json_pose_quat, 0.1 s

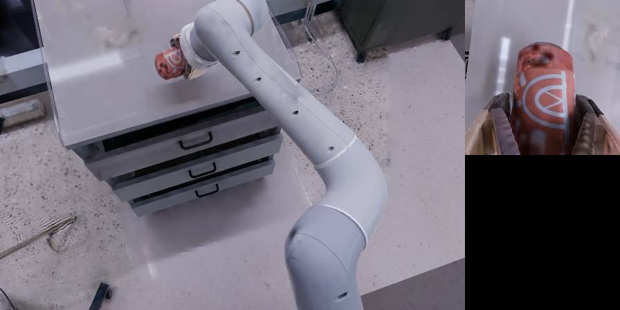R 766 -88 97, 45 29 -84, 87 7 49, 66. Camera 244 3 829, 34 -14 -93, -38 -93 0
{"arm": {"position": [0.766, -0.088, 0.097], "rotation": [0.081, 0.626, 0.728, 0.267], "gripper": 0.066}}

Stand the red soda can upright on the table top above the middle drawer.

{"arm": {"position": [0.772, -0.087, 0.098], "rotation": [0.106, 0.596, 0.753, 0.259], "gripper": 0.059}}
